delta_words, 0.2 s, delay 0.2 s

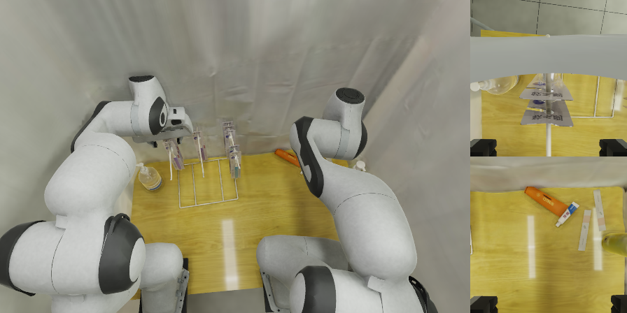R 283 779 435, 1 100 -2, 100 0 8, 78. L -248 797 488, 3 99 -14, 98 0 17, 74. Camera 1126, 0 88 48, 100 1 0

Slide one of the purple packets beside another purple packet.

R right 0 tipaway 0 L left 5 down 21 away 11 cw 1 close 1
